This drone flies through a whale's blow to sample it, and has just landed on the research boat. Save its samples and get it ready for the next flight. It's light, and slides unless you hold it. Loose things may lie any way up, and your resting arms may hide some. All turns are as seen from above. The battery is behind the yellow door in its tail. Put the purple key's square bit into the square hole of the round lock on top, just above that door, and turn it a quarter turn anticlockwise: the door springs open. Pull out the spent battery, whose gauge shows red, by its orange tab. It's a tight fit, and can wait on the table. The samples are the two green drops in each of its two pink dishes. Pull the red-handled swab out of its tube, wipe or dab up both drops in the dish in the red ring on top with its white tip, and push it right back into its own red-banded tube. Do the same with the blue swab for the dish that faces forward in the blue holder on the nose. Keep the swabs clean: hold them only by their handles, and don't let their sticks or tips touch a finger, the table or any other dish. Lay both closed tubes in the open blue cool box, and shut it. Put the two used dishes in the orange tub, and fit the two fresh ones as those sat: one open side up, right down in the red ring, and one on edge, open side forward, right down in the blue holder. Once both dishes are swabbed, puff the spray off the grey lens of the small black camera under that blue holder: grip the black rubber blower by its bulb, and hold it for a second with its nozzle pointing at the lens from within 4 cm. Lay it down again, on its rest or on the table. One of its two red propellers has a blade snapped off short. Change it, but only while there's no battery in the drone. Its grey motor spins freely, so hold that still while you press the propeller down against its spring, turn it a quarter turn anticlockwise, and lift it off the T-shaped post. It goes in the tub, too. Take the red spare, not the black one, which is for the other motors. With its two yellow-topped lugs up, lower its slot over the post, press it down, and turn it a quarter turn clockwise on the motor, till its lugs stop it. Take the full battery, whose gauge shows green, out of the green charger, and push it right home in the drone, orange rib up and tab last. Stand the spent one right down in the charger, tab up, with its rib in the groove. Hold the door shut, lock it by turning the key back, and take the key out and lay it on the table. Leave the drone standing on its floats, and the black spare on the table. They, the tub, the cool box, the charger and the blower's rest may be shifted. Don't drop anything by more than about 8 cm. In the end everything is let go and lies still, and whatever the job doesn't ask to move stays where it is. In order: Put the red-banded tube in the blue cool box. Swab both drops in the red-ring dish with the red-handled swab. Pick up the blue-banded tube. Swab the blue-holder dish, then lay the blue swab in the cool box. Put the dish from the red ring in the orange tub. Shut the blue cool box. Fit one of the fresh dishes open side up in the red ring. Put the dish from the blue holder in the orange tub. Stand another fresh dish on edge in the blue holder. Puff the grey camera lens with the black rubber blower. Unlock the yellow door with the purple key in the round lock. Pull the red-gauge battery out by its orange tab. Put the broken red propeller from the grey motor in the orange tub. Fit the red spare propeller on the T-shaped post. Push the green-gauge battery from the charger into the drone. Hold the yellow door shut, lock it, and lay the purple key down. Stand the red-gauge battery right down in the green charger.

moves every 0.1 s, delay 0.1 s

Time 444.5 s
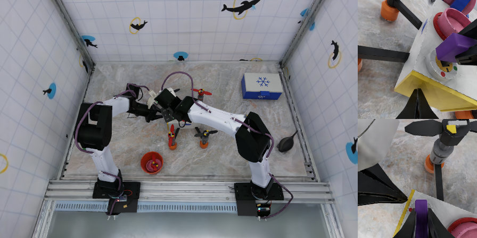C560 R491704377481581555593497536010 L485716378586551504529458414000

R500506499498520499490 L498501501
R500506498498519499490 L498501501
R500506498499518499490 L498501501
R500506498499517500490 L498501500
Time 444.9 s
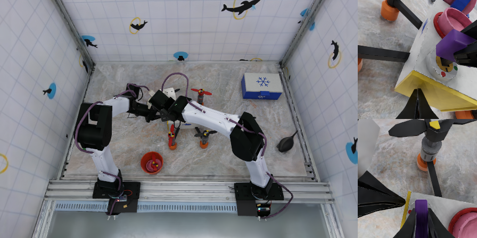C560 R491704377490582557598497521010 L485716378586551504529458414000

R500506498499516500490 L498501500
R500506498499516499490 L498501500
R500506498499516499490 L498501500
R500506497499515499490
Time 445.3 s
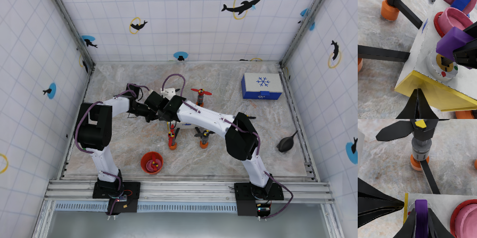C560 R491704377499581558600497507010 L485716378586552504529458414000

R500505497499514500490
R497505499499513501490
R494504500499513503490
R494504500499510503490
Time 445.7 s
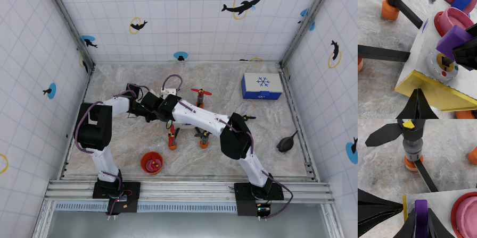C560 R491704377506582558600497494010 L485716378586552504529458414000

R494504499499507503490
R493505499500504503490
R493504499
R493504499
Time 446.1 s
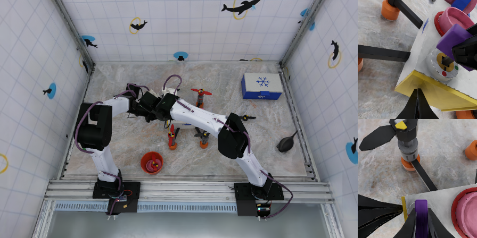C560 R492704377508582557599499487010 L485716378585552504529458414000

R493504499
R493504500
R493504500
R493504500
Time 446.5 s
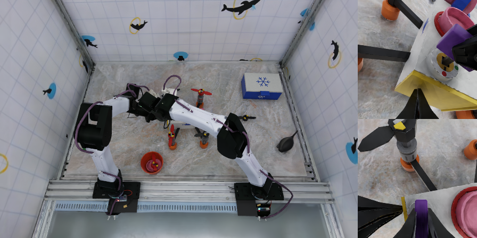C560 R492704377510581557599499486010 L485716378585552504529458414000

R493504500
R493504500
R493504500
R493504500
R493504500
R495503500499496502490 L493495499
R497502500500494503490 L485490499
R498499500500493503490 L478485499
R498495501500493503490 L476481500
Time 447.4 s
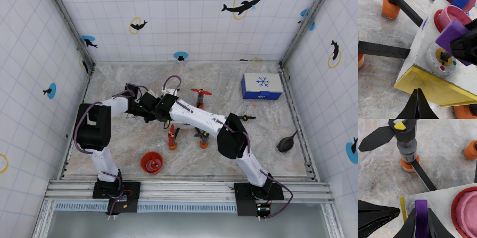C560 R492704377508581558599500487010 L481715377585553505531457415000

R498491501499494502490 L472480496503502505500
R498488500498495503490 L468480490503504511500
R498484500499496503490 L463485482503506516514
R497481499499496503490 L460490477502506518507
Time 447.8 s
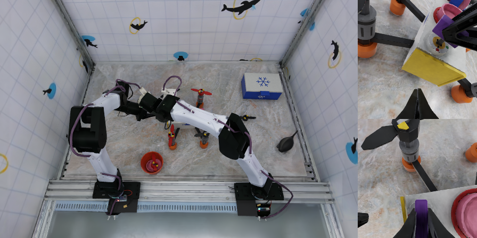C560 R492704377508581559599498489010 L473710377582557506533462414002

R497480499499496504490 L464497475500506517500
R497477500499497504490 L463499473499506517500
R498475501500497503490 L461498473500507518506
R498472502501497503490 L459497473500507518506
